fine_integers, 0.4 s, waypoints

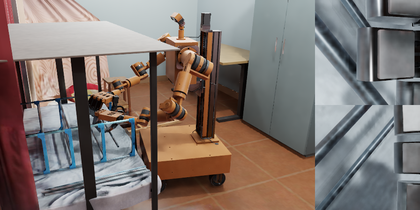R 604 83 141, -1 1 -100, -100 -4 1, 35, tips -136 -54 129, -133 -94 129, -113 -123 126, -89 -148 114. L 589 210 88, -2 1 -100, 95 32 -1, 0, tips -138 68 119, -120 91 110, -66 83 91, -45 108 82. Base. Camera 591 2127 964, -17 -92 -34, -98 18 0
60379,8305,14072,22667,-21737,-202,3538,-13595,-5449,12870,-13296,-9441,12929,-11255,-12346,12606,-8938,-14802,11353,58896,21047,8812,-18171,-25400,70,0,-13755,6817,11934,-12048,9081,10970,-6629,8337,9133,-4526,10826,8160,0,0,0

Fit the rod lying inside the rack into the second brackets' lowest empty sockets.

60520,8182,14696,22675,-21770,-133,3477,-13616,-5452,12860,-13213,-9376,12922,-11280,-12368,12609,-8942,-14806,11354,58895,21052,8805,-18171,-25398,65,0,-13822,6822,11904,-12079,9115,10995,-6693,8403,9149,-4532,10833,8159,0,1,1
